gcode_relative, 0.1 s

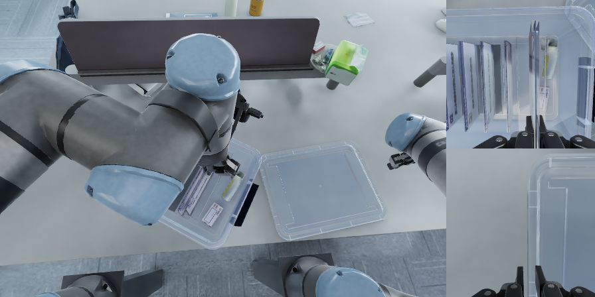R 314 -610 113, 0 -1 -100, -13 99 -1, 15. L 279 -30 275, 0 0 -100, -51 -86 0, 7. Camera 107 -30 757, 41 -7 -91, -7 -100 4

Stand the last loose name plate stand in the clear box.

T1 G91 G1 X-0.1 Y0.1 Z-6.9 A0.0 B0.0 C0.0 S16.0
T2 G91 G1 X1.1 Y1.4 Z-26.7 A0.0 B0.0 C0.0 S0.0
